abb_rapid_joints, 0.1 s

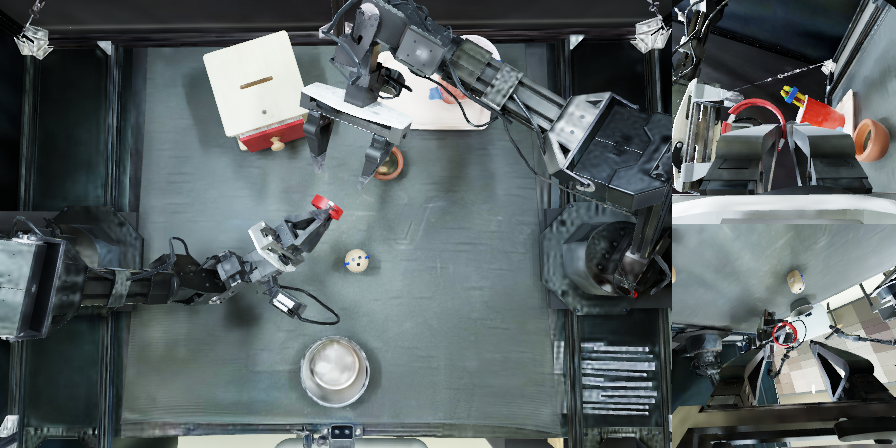R joints -35 33 -29 47 102 94, 124 -4 210, -73 18 -65, -44 -86 26, 61. L joints -9 19 48 -39 -79 89, 70 16 159, 48 -87 10, -20 -22 -96, 3. Camera 3 -6 849, 8 1 -100, 0 -100 -1
T_ROB_R: MoveAbsJ [-34.9,33.1,-29.4,47.1,102.4,93.5], vmax, fine, tool0;
T_ROB_R: g_MoveTo 61.1;
T_ROB_L: MoveAbsJ [-9.1,18.8,47.7,-39.1,-78.7,88.6], vmax, fine, tool0;
T_ROB_L: g_MoveTo 2.9;

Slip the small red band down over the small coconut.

T_ROB_R: MoveAbsJ [-34.9,32.8,-29.9,48.0,102.1,93.1], vmax, fine, tool0;
T_ROB_R: g_MoveTo 62.6;
T_ROB_L: MoveAbsJ [-9.9,21.7,44.6,-43.0,-82.8,93.6], vmax, fine, tool0;
T_ROB_L: g_MoveTo 0.0;
